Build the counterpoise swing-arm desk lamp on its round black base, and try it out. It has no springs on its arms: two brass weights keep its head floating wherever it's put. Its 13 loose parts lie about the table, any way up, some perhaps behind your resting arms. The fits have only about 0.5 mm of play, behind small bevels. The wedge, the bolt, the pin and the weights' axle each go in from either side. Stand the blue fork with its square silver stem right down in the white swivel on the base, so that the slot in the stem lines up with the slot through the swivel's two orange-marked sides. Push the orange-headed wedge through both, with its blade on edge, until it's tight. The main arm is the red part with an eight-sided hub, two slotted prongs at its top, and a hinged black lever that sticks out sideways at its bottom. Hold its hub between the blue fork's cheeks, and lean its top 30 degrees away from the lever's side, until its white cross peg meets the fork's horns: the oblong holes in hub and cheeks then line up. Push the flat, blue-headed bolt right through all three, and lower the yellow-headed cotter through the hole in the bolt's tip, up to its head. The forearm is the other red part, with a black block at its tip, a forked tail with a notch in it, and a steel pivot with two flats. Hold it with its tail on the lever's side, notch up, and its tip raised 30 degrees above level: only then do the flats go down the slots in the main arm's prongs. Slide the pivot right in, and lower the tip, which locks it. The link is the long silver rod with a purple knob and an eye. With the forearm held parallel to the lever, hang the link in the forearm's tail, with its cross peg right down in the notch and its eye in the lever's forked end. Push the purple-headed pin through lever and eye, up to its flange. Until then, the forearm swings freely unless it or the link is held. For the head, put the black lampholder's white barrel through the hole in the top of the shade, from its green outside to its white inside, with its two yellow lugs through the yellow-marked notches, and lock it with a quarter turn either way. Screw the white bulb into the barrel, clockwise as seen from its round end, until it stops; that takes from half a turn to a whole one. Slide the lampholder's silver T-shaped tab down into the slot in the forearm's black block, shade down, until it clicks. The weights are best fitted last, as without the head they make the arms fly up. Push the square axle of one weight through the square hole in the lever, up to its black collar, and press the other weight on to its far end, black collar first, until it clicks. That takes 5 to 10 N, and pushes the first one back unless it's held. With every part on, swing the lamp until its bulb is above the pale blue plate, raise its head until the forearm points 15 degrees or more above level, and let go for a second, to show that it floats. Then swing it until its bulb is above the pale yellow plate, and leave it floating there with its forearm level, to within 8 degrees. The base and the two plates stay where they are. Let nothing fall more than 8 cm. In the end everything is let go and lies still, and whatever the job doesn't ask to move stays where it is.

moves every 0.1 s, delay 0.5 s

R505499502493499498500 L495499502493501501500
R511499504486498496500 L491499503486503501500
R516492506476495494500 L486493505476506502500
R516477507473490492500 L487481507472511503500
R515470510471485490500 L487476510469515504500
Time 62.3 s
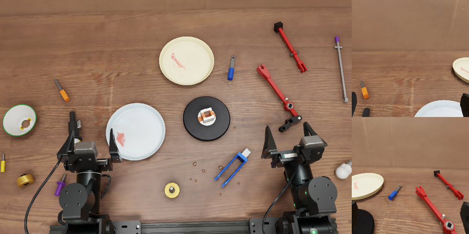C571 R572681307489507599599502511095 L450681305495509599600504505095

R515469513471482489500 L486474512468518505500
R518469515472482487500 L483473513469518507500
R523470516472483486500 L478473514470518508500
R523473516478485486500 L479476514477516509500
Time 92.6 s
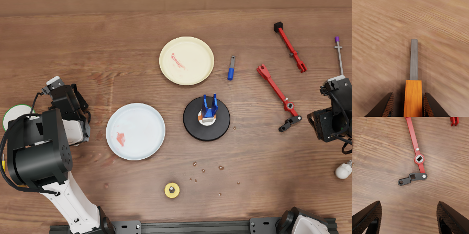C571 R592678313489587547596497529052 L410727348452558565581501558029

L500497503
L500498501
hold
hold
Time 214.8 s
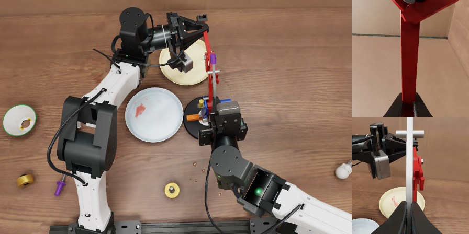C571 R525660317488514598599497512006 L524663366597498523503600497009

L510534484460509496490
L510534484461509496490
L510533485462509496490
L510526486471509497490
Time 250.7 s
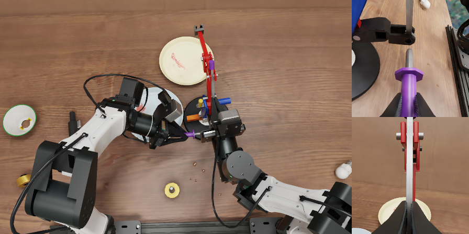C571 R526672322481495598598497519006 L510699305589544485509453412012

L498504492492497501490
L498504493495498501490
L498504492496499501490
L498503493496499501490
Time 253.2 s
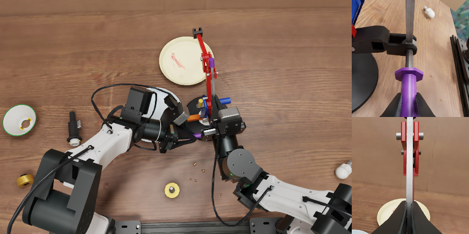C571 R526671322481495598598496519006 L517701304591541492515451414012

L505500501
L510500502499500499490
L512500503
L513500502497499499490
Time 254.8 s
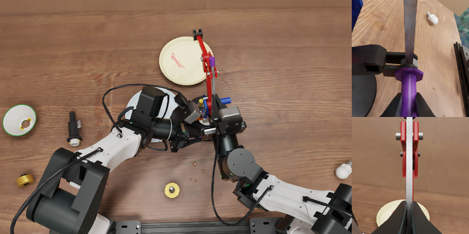C571 R526670323481495598598497519006 L523700305591541495517452414012

R498501499500499501496 L502499501
R499503500499500499496 L499500502499501499490
R499503500
R499502499 L500499502
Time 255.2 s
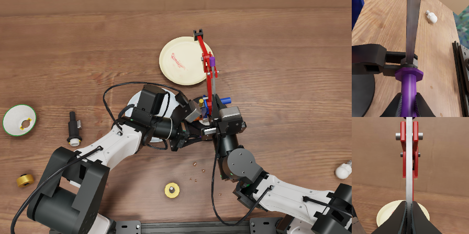C571 R526670323481494598598497519006 L523700305591542493517449415012

L500499503
L500499503
L500499503
L500499503
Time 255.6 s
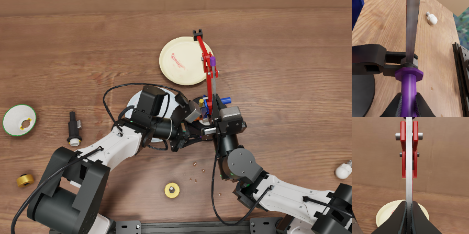C571 R527670323482495598598497518006 L523700305591541494517449415012

L501499503
L501498502
L501498501
L501498501
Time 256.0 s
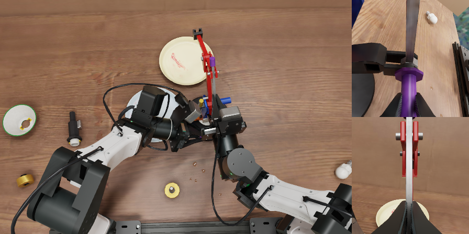C571 R527670323482495598598497518006 L523700305591541494517449416012

L501498501
L501498501
L501498501
L501498502
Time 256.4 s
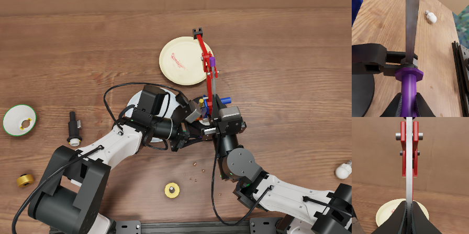C571 R527671323482495598598497518006 L523701305591541493516449415012

L501498502
L501498502
L500499502
L500499501
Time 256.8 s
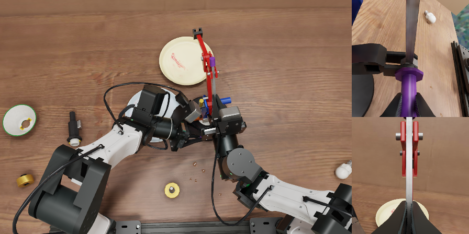C571 R527671323482495598598497518006 L523701305591541492515449415012

L500500499
L500500499500500500520
L499500500500500500520
L499501500500500500515
L498505498
L497507497
L497507497
R501500501500500500524 L498507497
R501500501500500500524 L498507497
R501500501500500500516 L497507497
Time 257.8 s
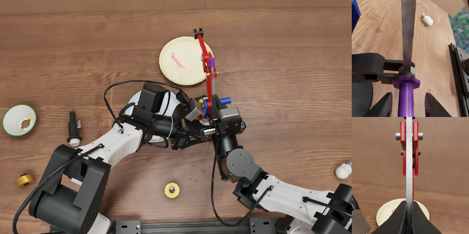C571 R526671322481495598598496518006 L524699305592539491513449415031

L497506498
L498505499
L499503499
R501500493 L496496502
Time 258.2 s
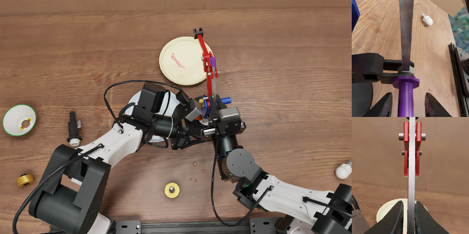C571 R526671322481495598598496518028 L524699305592539491513450415031

R502501485 L493489506
R504503476 L491479512
R508508473 L490467520505500498500
R511510474498503499500 L491461522508500496500
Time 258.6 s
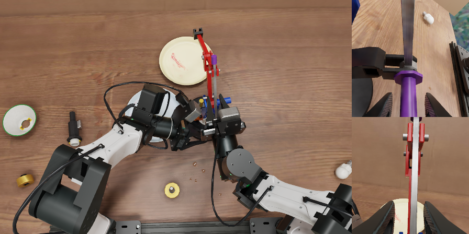C571 R526671322481495598598496519028 L524700305591540491514449415031

R513510476498504498500 L492459521509501495500
R512509485499504498500 L496465515509501494500
R510508493499504498500 L499471512509501494500
R508509498499504498500 L501477507507501495500
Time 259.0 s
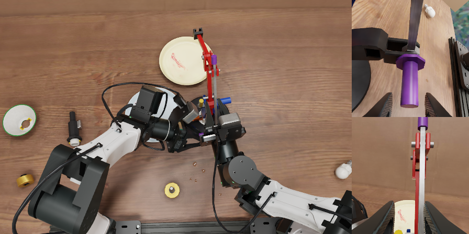C571 R525669316477493597597498523028 L520701304589544489518443420031

R506508498499503498500 L501479507505501495500
R505508498499502498500 L501478507505501495500
R504508498499502497500 L501478508505501495500
R503506498 L500482506504500496500
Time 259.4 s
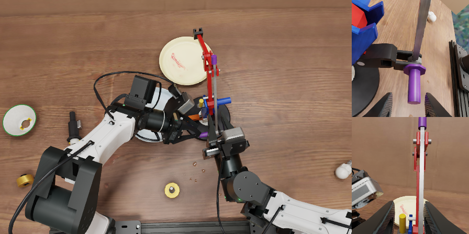C571 R526669311478494597597499522028 L518696308589544490518445418031

R502504499 L500489503503500498500
R501503500 L500496501
R500502500
hold
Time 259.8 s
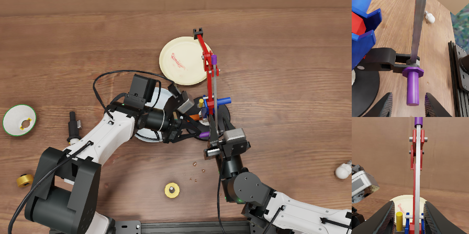C571 R528670310479494598598498521028 L518693309590542491516447417031

hold
hold
R503502495498500500500 L493496503499499500500
R506502489 L486492505498497501500
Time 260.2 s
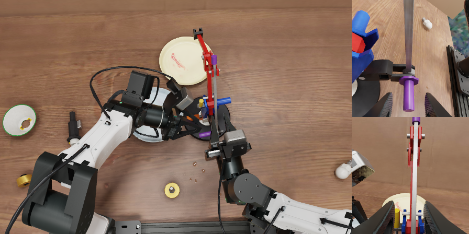C571 R528671310481494598598497519028 L518691309591540491515449415031

R515500492495500501500 L474494506498494501500
R522497498492501502500 L466498504498491501500
R527493502490501504500 L454503502497488502500
R527490504490500507500 L446509497494486503500
R526485506489498509500 L437515494491484504500
R525480506487497510500 L433518494491482504500
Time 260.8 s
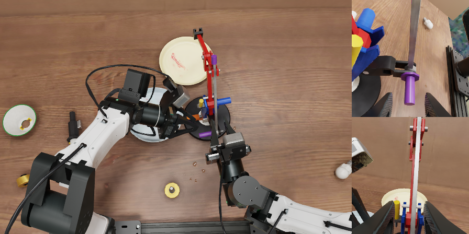C571 R529674307479500598597491520028 L514689311591542493519445418031

R530479507484496509500 L430518495492482505500
R533480506481495508500 L430519494492482506500
R533482506480494507500 L429520495493483507500
R529484505479491506500 L428520499493483508500
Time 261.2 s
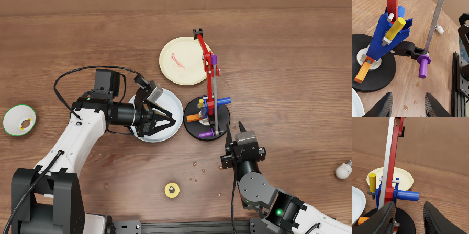C571 R540679307484516597597485518028 L498688313590544505532441426031

R530484504479488504500 L427521501492484508500
R532485505477486502500 L427521500490484508500
R539485506475485500500 L427522498489483508500
R546483508475484498500 L427522496487483507500
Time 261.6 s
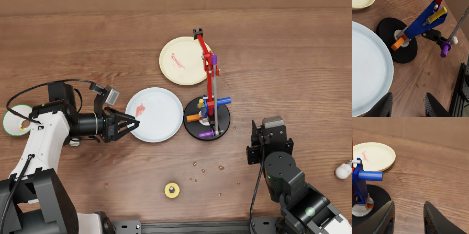C571 R560680310493543590598488513028 L471691312584548524553433448031

R542482511481485497500 L427522495485482506500
R537482513487486496500 L427522495485482505500
R520482510496488497500 L428522495483481504500
R510482509503492498500 L429522494482480502500
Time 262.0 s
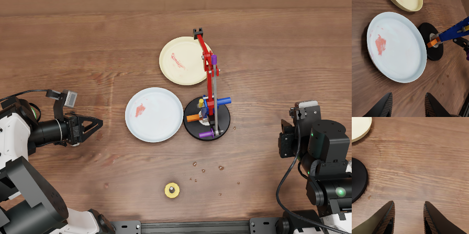C571 R576681310495570572599494513028 L448693314575554537565433465031

R501484505505495499500 L433522494483480501500
R500485504505497501500 L436523494483480501500
R500485504504499501500 L443522494484481500500
R500485504504499502500 L448522495485482499500
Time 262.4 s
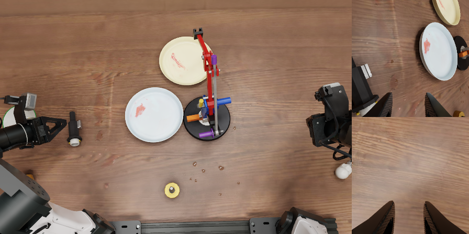C571 R591682311491589545597498522028 L422696315561563547576437486031

R500488504504500502500 L452522494485483498500
R500493502 L453522494485483498500
R499497500 L453522494486483498500
R500497500 L454522494486483498500
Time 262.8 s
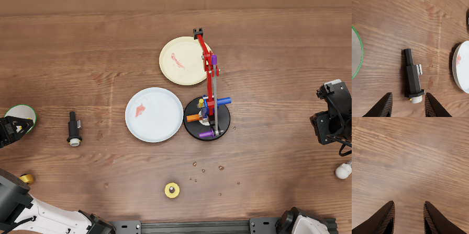C571 R592681312491589544596496528028 L396699315545572552580441512031

R500498500 L468529497488487497500
L482535501490491497500
L495532501492494496500
L499525500493496496500
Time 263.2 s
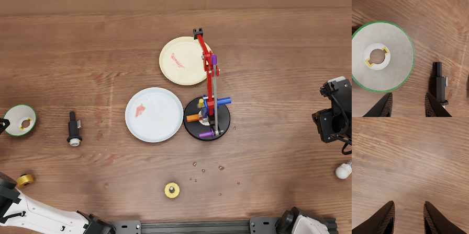C571 R592678313489588547596497528028 L379701315534578553578446530031

L503519499494498496500
L503518500495499497500
L503518500495499497500
L503518500495499497500
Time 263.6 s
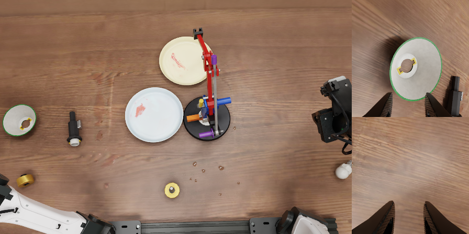C571 R592678313489587547596497528028 L370705316528581551575448541031

L503516499495499497500
L502511499497500498500
L502506500
L502502501
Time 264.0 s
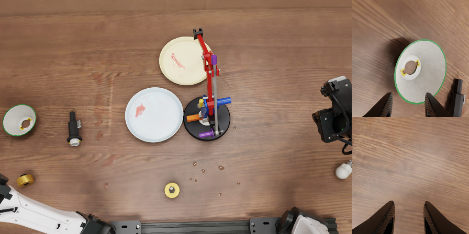C571 R592678313489587548596497528028 L370706315528581551574448542031

L502501501
L502500501
L502500501
hold
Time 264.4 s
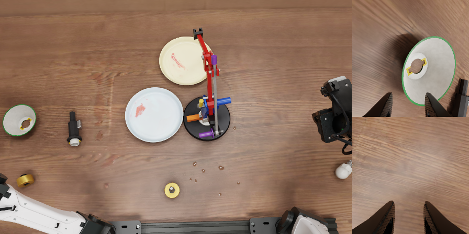C571 R592678313489587548596497528028 L369709315529583548572448546031

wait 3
L504511504
L507522509
L511530510
L513533509499499497500
L511528505499499496500
L509521502498498496500
L505512501499498497500
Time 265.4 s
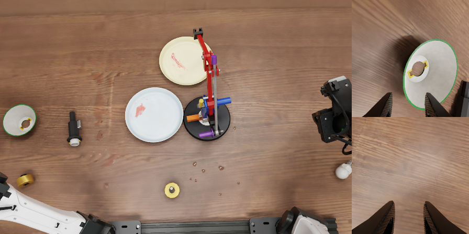C571 R592678313489587548596497528028 L369712317527583549574450544031

L504505500
L503503499
L503503499
L503502499
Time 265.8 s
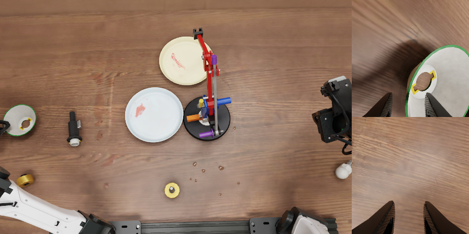C571 R592678313489587548596497528028 L372720319528583548574449543031

L503502499
L502502499
hold
hold
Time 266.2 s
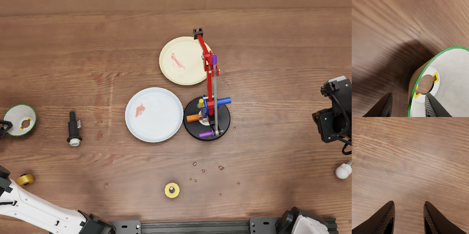C571 R592678313489587548596497528028 L372722320529583548574449544031

L501501500500500499469
L501500500500500499469
L501500500500500500491
hold
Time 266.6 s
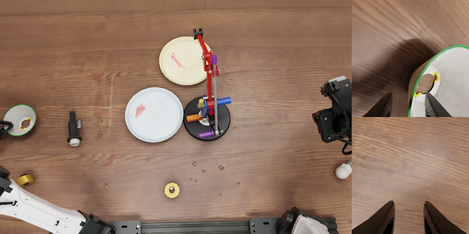C571 R592678313489587547596497528028 L373722320529583548573448545031

hold
hold
hold
hold
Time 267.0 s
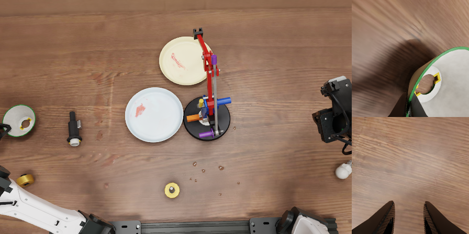C571 R592678313489587547596497528028 L373722320529583548572448545004

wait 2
R487498495501490496500 L499485497
R474497490501480493500 L497471494
R456495481502466489500 L517460493500505499497
R445497475503456486500 L531450496504510503497
R441498472503450483506 L548450497507516505497
R440501471503448482506 L563456497508519503497
R442503471502447481500 L570466496508521501497
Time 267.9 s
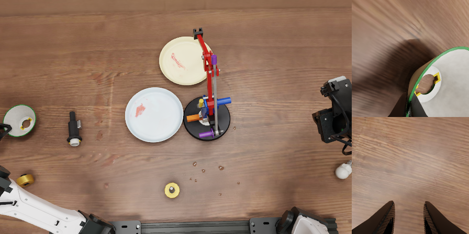C571 R591677312489587548595495531028 L375722319532582547571446546004

R444502471503448481500 L572472494508520499497
R445498473504449480500 L571472494508520499497
R445493475506449481500 L571470495509520498497
R445491478507450481500 L571470496509520498497
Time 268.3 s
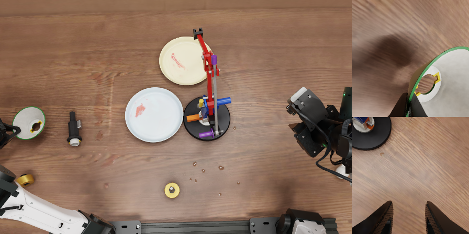C571 R569672304478587545565479573034 L391712315541581541573444539004

R446494477507451481500 L572472495509519497497
R448495479507453482500 L572473495509518497497
R451495480507456483500 L572474495509518496497
R464504489505467487500 L573474495508517495497
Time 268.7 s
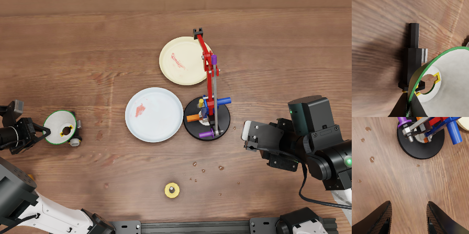C571 R551672294471590533517471594034 L414709312552579533576440524004

R475513497504478491500 L573474495507516494497
R488512501503488494500 L574474494506515493497
R494509501502492496500 L573474495506514493497
R498508499501495496500 L574475494504514492497
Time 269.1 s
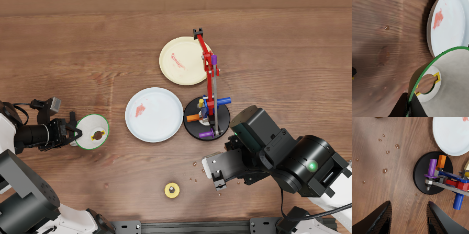C571 R531669285472593523461467586034 L439703308562575523577436504004

R498507499500496497500 L574474492503513492497
R499508499499497497500 L566476492501511492497
R499508499499497497500 L557477492500508492497
R499507499499497497500 L549479494500507493497
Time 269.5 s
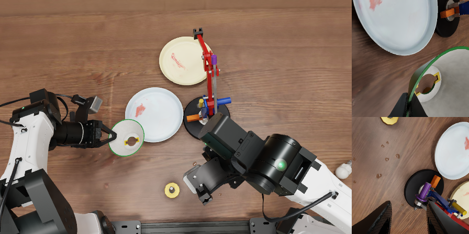C571 R523670284474594521441468574034 L468698305569571509572433481004

R499506499 L546479495500507493497
R500504499 L541478496500506494497
R501503499 L538478499501505494497
R501502499 L525479504502503495497
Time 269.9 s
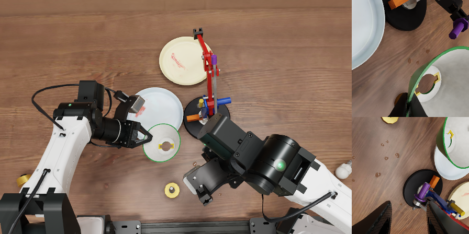C571 R523670284475594521439468572034 L491694302574568498563430466004

R501502499 L513481507502500496497
L506483509502499496497
L505484509503499497497
L505484509504500497497
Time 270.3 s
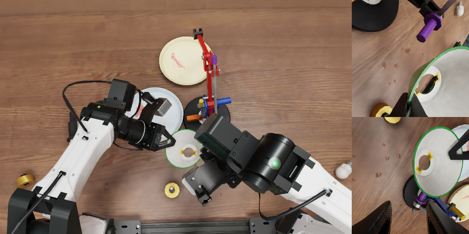C571 R523671284476595520437469571034 L504692298575565489557428461004

L505484509504500496497
L504487507503500497497
L502492503
L501495502
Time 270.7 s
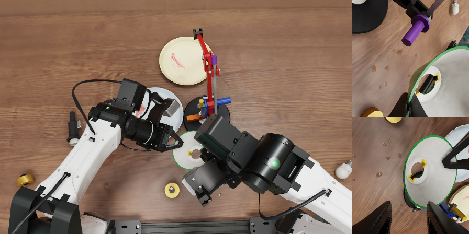C571 R523672284476595520437469571034 L507692297576564488556427462004

L500498501
hold
hold
hold
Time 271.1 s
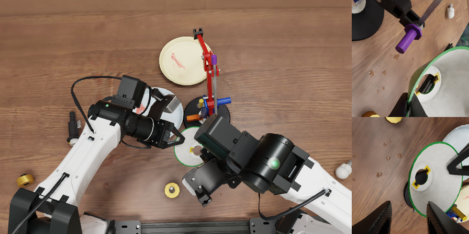C571 R523672284476595520437469571034 L508689299577563490555426460004

R498505501501502499500
R496510501501503497500
R494515502501504497500
R494517504501505497500
R496518506501505498500
R498517507500505499500
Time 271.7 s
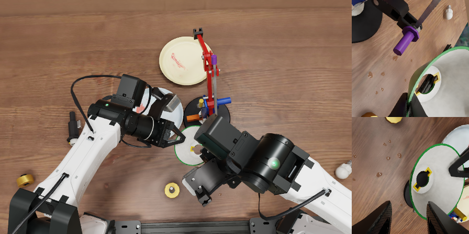C571 R523672283476595520436470571034 L508688299577562490554426460003

R499515506500504499500
R498513505
R499507504
R500503503
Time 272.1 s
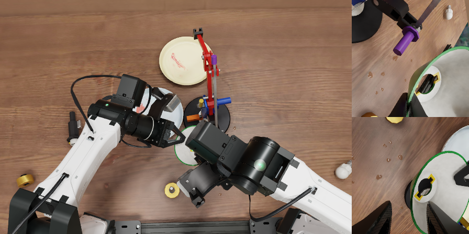C571 R521677284479596520436471571034 L508688299577562490554426460003

R500500502
R500500502
R500500502
R500500502
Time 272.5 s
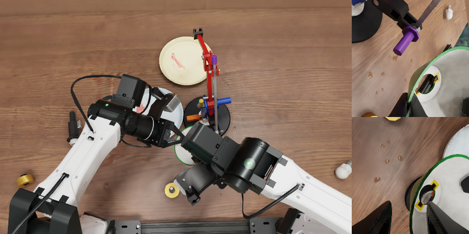C571 R520682285481596521437472572034 L508688299577562490554426460003

hold
hold
R500500501500500500467
R500500501500500500467
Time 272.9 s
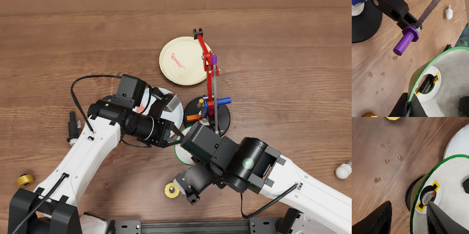C571 R520682285481596521437472573034 L508688299577562490554426460003

R500500501500500500489
hold
hold
hold
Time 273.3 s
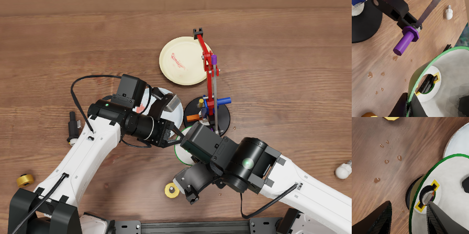C571 R520682285481596521438472573011 L508688299577562490554426460003

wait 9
L500500499500500500516
L500500499500500500516
L500500499500500500511
hold
L499502500
L499502500
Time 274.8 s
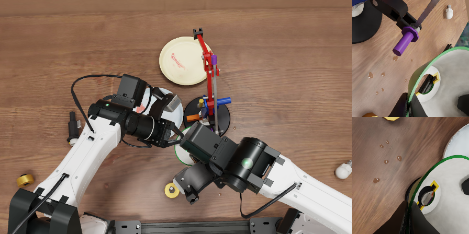C571 R519683285481596521438472573004 L508688299577563490554426459007

L491496501
L482490502
L473480506
L469472511506501499500
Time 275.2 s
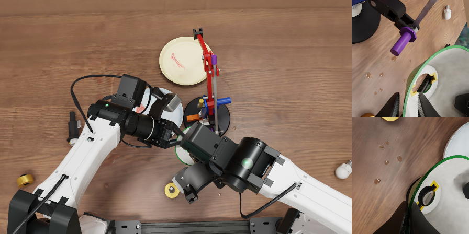C571 R520683285481596521440472574004 L508687299578562490554426459018

L470487517506497503508
L471505522505493507508
L468521522500488513500
L464529523496485518500
L455539525491479522500
